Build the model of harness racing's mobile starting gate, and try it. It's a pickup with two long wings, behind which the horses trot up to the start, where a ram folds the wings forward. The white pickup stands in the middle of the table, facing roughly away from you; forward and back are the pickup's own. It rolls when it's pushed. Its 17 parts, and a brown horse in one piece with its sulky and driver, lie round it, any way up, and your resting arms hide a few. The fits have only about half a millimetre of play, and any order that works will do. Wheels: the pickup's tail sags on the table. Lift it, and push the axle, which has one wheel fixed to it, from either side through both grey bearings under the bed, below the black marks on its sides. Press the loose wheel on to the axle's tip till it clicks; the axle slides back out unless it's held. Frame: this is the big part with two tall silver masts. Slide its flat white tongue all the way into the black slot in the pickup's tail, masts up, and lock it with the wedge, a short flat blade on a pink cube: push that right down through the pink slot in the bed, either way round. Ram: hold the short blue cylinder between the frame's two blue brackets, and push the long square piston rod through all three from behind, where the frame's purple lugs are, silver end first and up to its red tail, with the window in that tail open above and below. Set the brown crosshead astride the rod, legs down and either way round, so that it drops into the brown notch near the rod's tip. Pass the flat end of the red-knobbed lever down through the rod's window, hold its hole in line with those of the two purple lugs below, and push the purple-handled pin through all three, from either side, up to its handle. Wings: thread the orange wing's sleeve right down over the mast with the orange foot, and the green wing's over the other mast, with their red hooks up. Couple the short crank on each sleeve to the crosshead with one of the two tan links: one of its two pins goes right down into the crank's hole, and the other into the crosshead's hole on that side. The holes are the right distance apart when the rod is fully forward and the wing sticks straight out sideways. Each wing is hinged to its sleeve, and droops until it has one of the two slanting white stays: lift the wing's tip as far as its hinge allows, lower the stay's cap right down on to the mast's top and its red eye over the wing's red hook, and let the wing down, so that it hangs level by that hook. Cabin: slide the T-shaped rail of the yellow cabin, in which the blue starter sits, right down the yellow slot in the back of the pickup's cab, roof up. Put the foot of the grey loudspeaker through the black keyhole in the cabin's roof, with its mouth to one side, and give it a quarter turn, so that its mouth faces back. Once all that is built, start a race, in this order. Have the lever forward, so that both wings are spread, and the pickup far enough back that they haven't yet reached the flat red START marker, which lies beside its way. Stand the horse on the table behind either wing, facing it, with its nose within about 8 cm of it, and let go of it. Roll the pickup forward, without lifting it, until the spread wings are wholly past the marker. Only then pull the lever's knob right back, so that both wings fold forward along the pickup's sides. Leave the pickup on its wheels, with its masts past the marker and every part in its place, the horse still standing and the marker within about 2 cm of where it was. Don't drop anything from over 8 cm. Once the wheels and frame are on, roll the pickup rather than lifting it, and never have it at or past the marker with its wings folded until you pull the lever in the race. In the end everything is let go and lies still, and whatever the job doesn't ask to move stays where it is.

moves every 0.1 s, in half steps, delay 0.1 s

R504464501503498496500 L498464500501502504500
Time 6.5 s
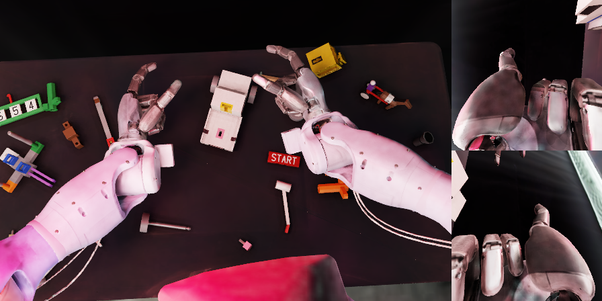C578 R518692332408497540467449421094e608649249 L470693331573500569448565555098e408650225

R506426503503496492500 L496426501501504508500
R515434508511494481500 L483430504504508519500
R521456511514490474500 L479450503506514527500
R525470511514488472500 L479464505506516531500
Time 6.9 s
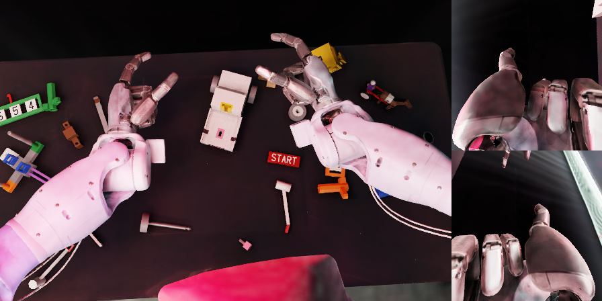C578 R520680333407505536466456417094e612642249 L469682331576506565445558559098e404643225

R523474511516488470500 L479470505506516531500
R523478511516488470500 L479472503508514529500
R521478511514488472500 L481472504508514529500
R521478509514488472500 L481474504506516531500
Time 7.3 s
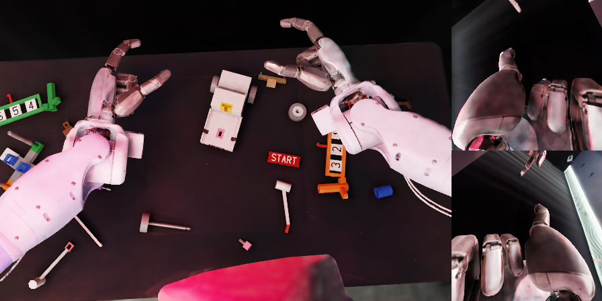C578 R525675335407522529466474410094e615633249 L466675331580521556441542569098e400633224

R521476509516488470500 L481472504506516531500
R523478511516490470500 L481472504506514531500
R523478511514490472500 L481474504506514531500
R521478509514488472500 L481474504506516529500
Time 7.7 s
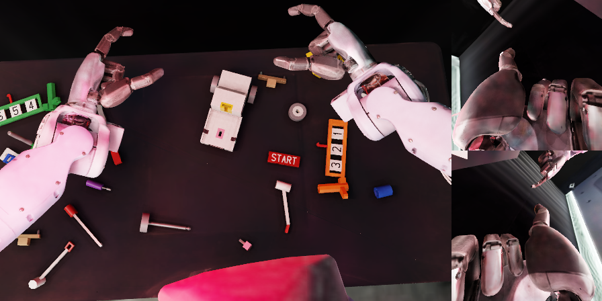C578 R530670337411540524470492405094e617627248 L462670331579538548442524578098e398625223

R521478509514488470500 L481474506506516529500
R521478511514488470500 L481474506506514531500
R521478511516488472500 L481474504508514531500
R523478511516488472500 L481472504508516529500
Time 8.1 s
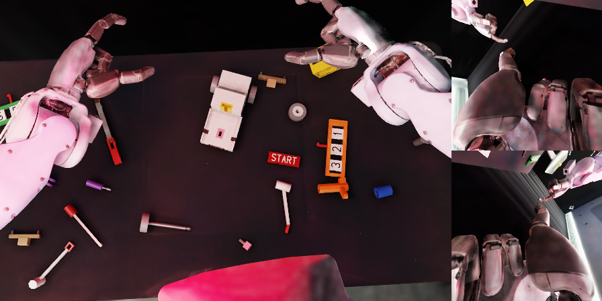C578 R535666339420556521480508402094e618621247 L459665332574553541448507585098e398619223

R523478509514488472500 L481474504506516529500
R521478509514488470500 L481472504506516531500
R523478511516488470500 L481472504506514531500
R523476511516488472500 L481472504506514529500
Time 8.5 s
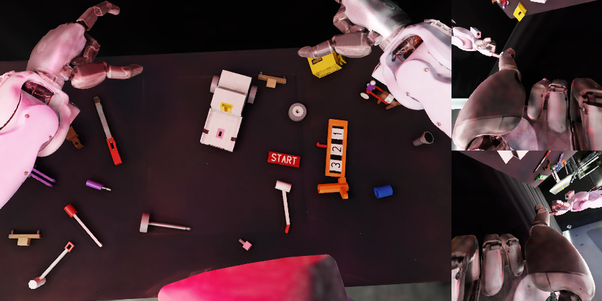C578 R540661342432571522492523403094e618616247 L455660332565568535459492591098e397614222

R521476511514488472500 L481472504506516529500
R511484506508494483500 L490480503505510521500
R502494500 L496490501503504510500
L496494501501504506500
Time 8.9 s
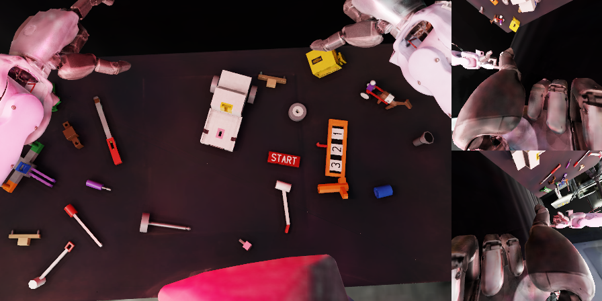C578 R543657343443578524503531405094e617612247 L452656333555577533469482593098e398610222

L496494501501504506500
L496494501501504506500
L496494501501504506500
L498494500501502506500
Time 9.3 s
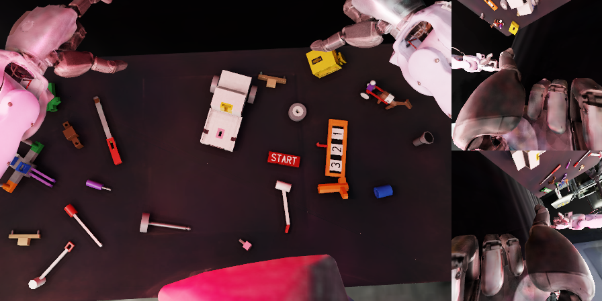C578 R543657343443578524503531405094e617612247 L451655333552579532472480594098e398609222

L498494500501502506500
L496494501501504506500
L496494501501504506500
L498496500
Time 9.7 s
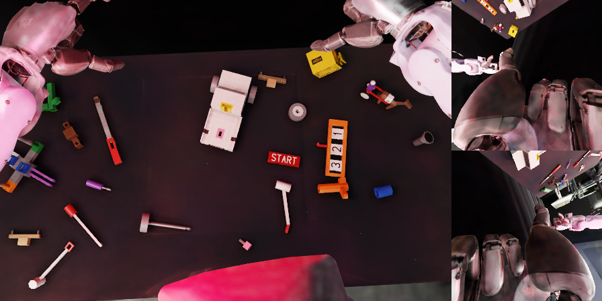C578 R543657343443578524503531405094e617612247 L450654333549581532475478594098e398608222

hold
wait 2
L499506492
L500514482499502504500
L499518480
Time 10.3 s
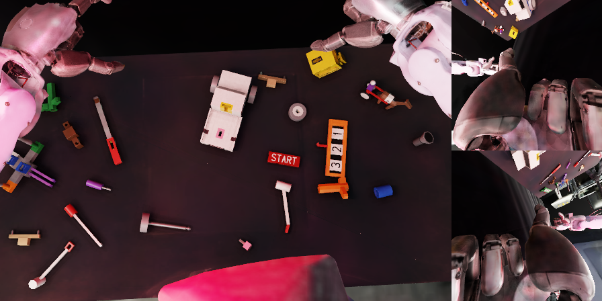C578 R543657343443578524503531405094e617612247 L450655331548582531477478595098e398608221

L499516480497502504500
L497516479
L498516482497502504500
L498518482499502504489
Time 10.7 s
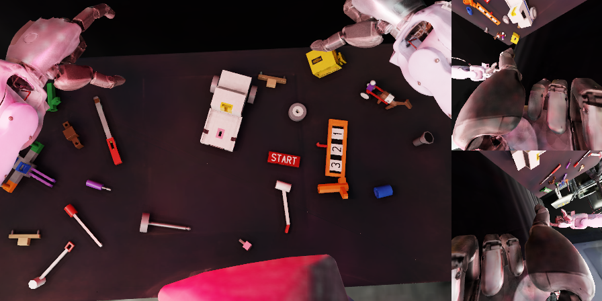C578 R543657343443578524503531405094e617612247 L450659327547583529479479595098e396608218

L499516480500502502489
L499516480498502502489
L499518480497502504494
L499518480497502504491
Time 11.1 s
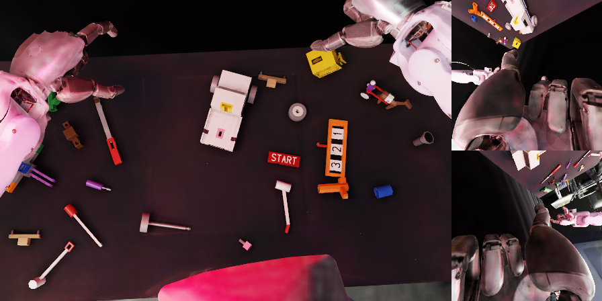C578 R543657343443578524503531405094e617612247 L450662322545585527481479596082e395609216

L499516480497502504494
L499516480499502504491
L499516480500500502494
L499516480498500502491
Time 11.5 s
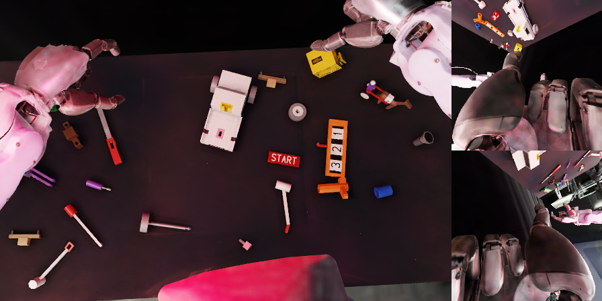C578 R543657343443578524503531405094e617612247 L450666318544586525483480597069e394610213

L499518480497502504494
L499518480
L499518480497502504500
L499518480
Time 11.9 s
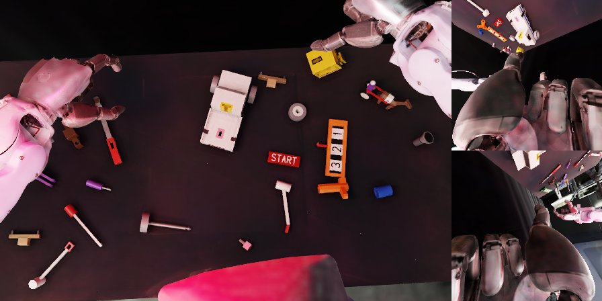C578 R543657343443578524503531405094e617612247 L450670313542588523485481597061e392611211

L501516480497502504500
L499516480
L499518480499502504500
L499518480
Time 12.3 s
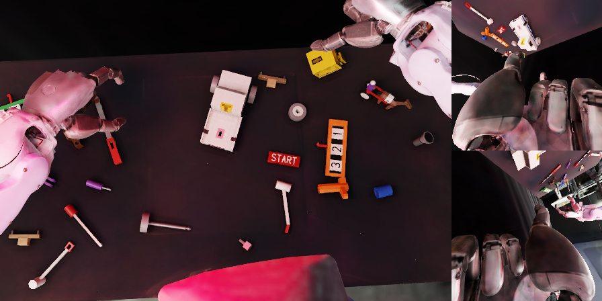C578 R543657343443578524503531405094e617612247 L450673309540589521487482598061e391611208

L499516480498502502500
L499516480497502504500
L501518480
L499518480497502504500
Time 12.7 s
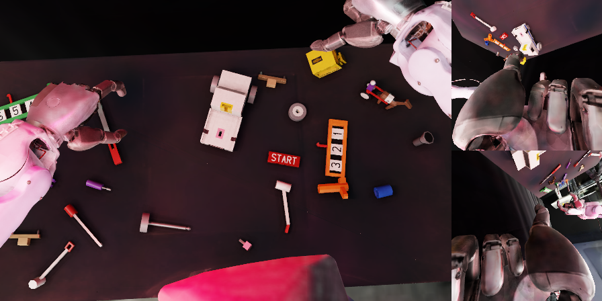C578 R543657343443578524503531405094e617612247 L450677304539590520489483598061e391612206

L499518480
L501516480497502504500
L499518480
L499518480497502504500
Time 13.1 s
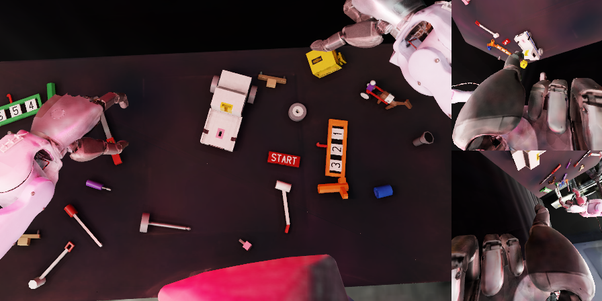C578 R543657343443578524503531405094e617612247 L450681300537591518491485598061e390613204

L499518480
L499518480500502502500
L499518480499502504500
L501516478
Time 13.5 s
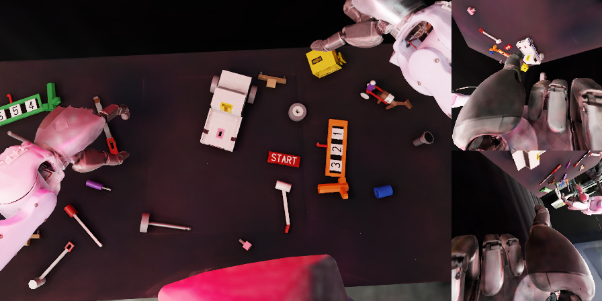C578 R543657343443578524503531405094e617612247 L450685295535592516493485599061e389614202

L501516478497502504500
L499518480
L499518480497502504500
L499518480
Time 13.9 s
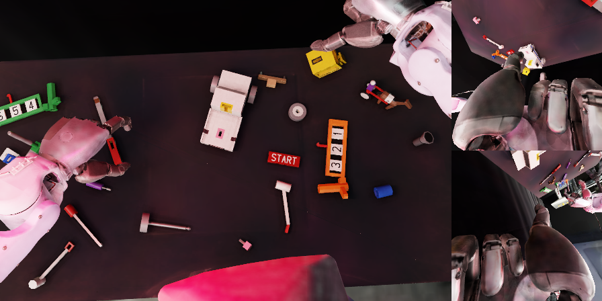C578 R543657343443578524503531405094e617612247 L450688290533593514496486599061e389615199

L499518480497502504500
L499518480
L501518480498502502500
L501516480497502504500
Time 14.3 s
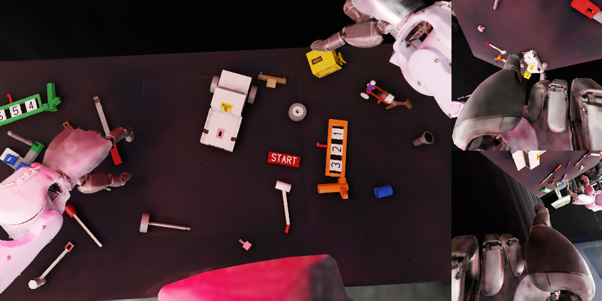C578 R543657343443578524503531405094e617612247 L450692286531594512497488599061e388616197

L501516478
L499518478497500504500
L499518480
L499518480497502504500
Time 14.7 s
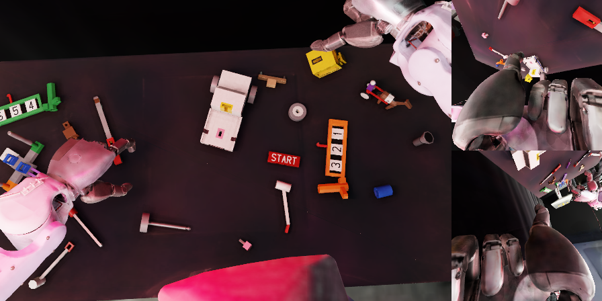C578 R543657343443578524503531405094e617612247 L450696281529595510499490599061e388617195

L499518480
L499518480498502502500
L501518480499502504500
L501516478499504504500
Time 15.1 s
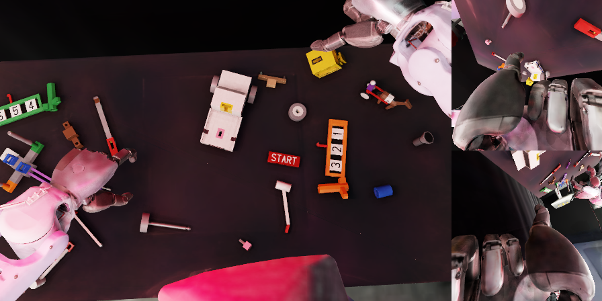C578 R543657343443578524503531405094e617612247 L450700277526596509501491600061e388618194

L499516480
L501518480498502502500
L501518478497502504500
L499518478
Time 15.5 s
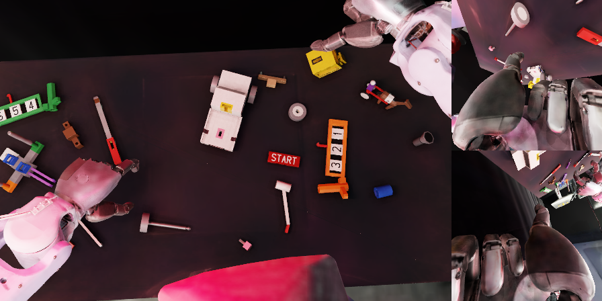C578 R543657343443578524503531405094e617612247 L450703272525597507503492600061e387618192

L499518480497502504500
L501516480
L501518478497502504500
L499518480
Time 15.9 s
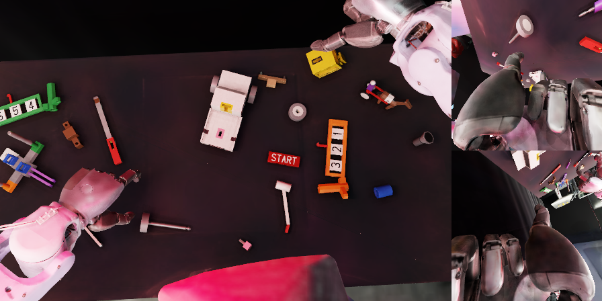C578 R543657343443578524503531405094e617612247 L450707268522597505505493600061e387619191

L499518480497502504500
L501518480
L501516480497502504500
L500510488
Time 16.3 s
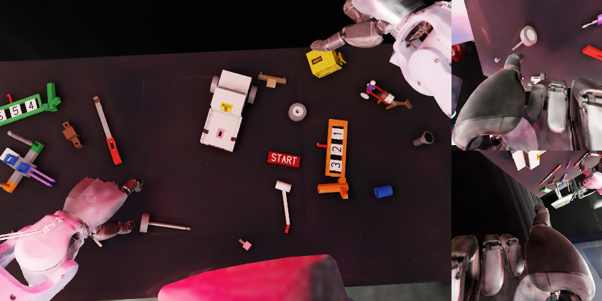C578 R543657343443578524503531405094e617612247 L450711263520598503507495600061e387620190

L499510490
L500512486
L500510486500500502500
L499510490
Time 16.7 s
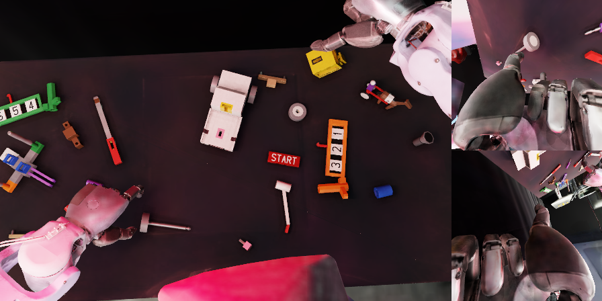C578 R543657343443578524503531405094e617612247 L450713260519598503507496600061e387620189

L499512490498502502500
L499512490
L501510490
L501508494500500502500
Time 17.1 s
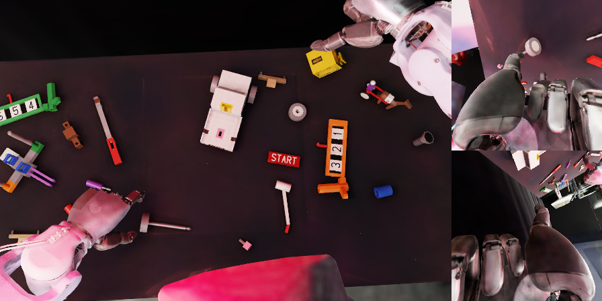C578 R543657343443578524503531405094e617612247 L450715258518598502508497600061e387620189

L501508496
L501508494
L501508494
L501506496500502502500
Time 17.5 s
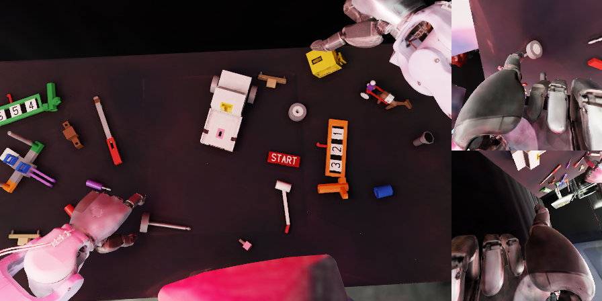C578 R543657343443578524503531405094e617612247 L450717257517599501508497600061e387620190

L500506498
L498504498
L500504498
L501506496
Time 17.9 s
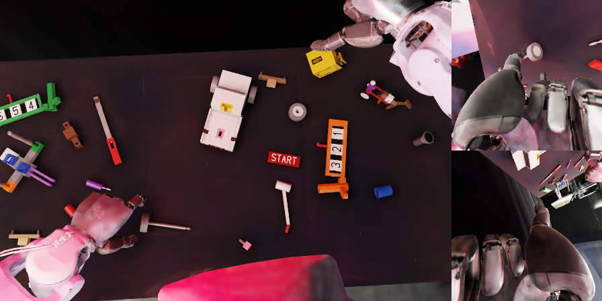C578 R543657343443578524503531405094e617612247 L450718256516599501509497600061e387620190

L501508496
L500506498
L500506498
L500506498
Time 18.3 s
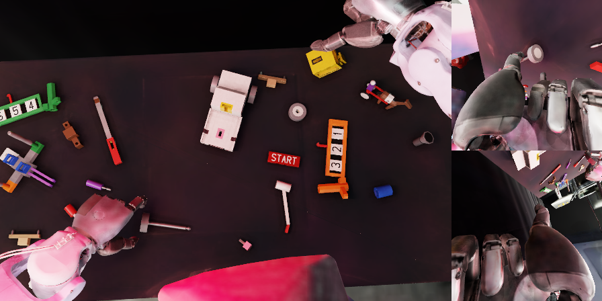C578 R543657343443578524503531405094e617612247 L450719256516599501509498600061e387621191

L500506498
L500506498
L500504498
hold
